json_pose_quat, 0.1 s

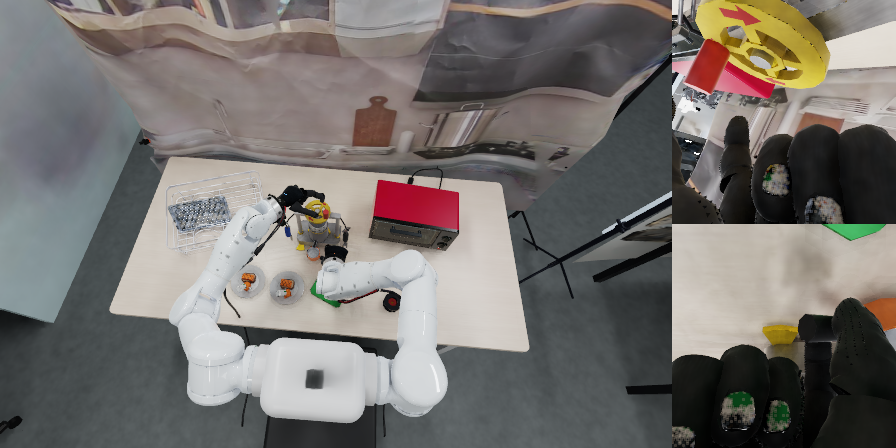R 458 28 39, 11 60 -79, -85 47 24, 11, tips 3 -143 189, 7 -164 182, -4 -127 90, 6 -125 86, 10 -127 69. L 548 58 282, -21 -80 -57, 97 -25 0, 42, tips -35 132 191, -28 181 186, -11 134 94, -1 132 79, 10 126 67. Camera -47 -36 1305, 46 2 -89, 7 -100 1
{"right": {"position": [0.458, 0.028, 0.039], "rotation": [0.202, -0.450, 0.833, 0.252], "gripper": 0.011, "thumb": [0.003, -0.143, 0.189], "index": [0.007, -0.164, 0.182], "middle": [-0.004, -0.127, 0.090], "ring": [0.006, -0.125, 0.086], "little": [0.010, -0.127, 0.069]}, "left": {"position": [0.548, 0.058, 0.282], "rotation": [0.283, 0.700, 0.544, -0.367], "gripper": 0.042, "thumb": [-0.035, 0.132, 0.191], "index": [-0.028, 0.181, 0.186], "middle": [-0.011, 0.134, 0.094], "ring": [-0.001, 0.132, 0.079], "little": [0.010, 0.126, 0.067]}}

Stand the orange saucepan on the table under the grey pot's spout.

{"right": {"position": [0.460, 0.028, 0.040], "rotation": [0.204, -0.452, 0.832, 0.249], "gripper": 0.000, "thumb": [0.003, -0.144, 0.189], "little": [0.010, -0.126, 0.069]}, "left": {"rotation": [0.284, 0.699, 0.544, -0.367], "gripper": 0.041}}
